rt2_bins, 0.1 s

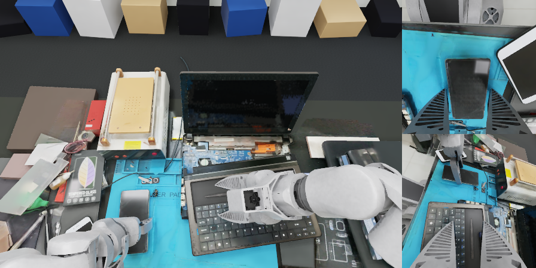R 555 -158 131, 18 49 -85, 96 12 27, 60. L 517 84 16, 34 2 -94, -7 100 -1, 90. Camera 393 -108 752, 48 1 -88, 1 -100 0

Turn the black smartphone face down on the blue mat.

0 128 128 128 128 128 128 123 128 128 127 128 128 128 65
